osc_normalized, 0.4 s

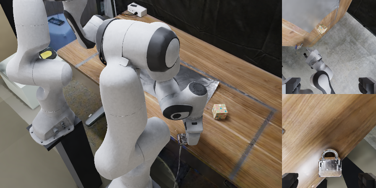R 319 -278 88, 0 0 -100, -73 -69 0, 77. L 445 160 221, 0 -100 0, 71 0 70, 78. Camera -262 -508 1035, 49 42 -76, 65 -76 0

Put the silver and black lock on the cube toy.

[0.000, 0.000, -0.001, 0.000, 0.000, 0.000, -0.99, 0.000, 0.000, 0.000, 0.000, 0.000, 0.000, -0.99]
